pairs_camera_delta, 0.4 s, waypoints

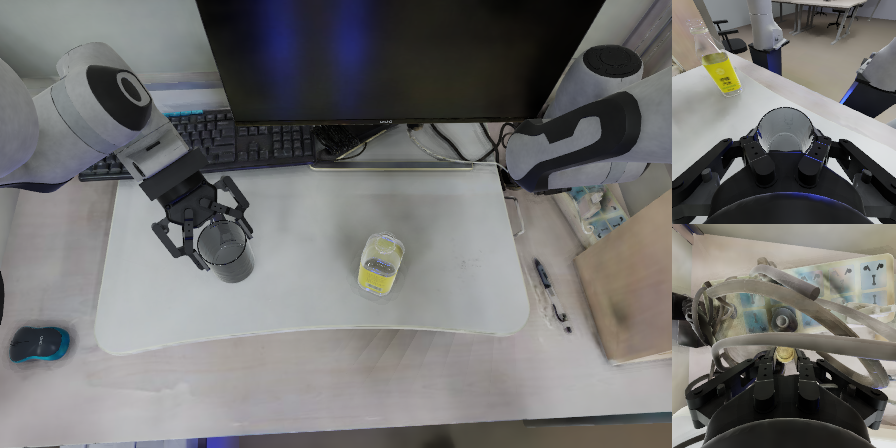R 392 -85 892, 11 39 92, 18 90 -40, 28. L -173 39 722, 50 80 35, -76 59 -28, 73. Camera 803, 1 -42 -91

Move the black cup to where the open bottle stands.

R: position x=-23 y=-20 z=-112 rotation rx=-0.9 ry=+0.3 rz=+1.8 grip=-26 | L: position x=+5 y=-25 z=-44 rotation rx=+1.2 ry=-5.0 rz=-1.7 grip=-35
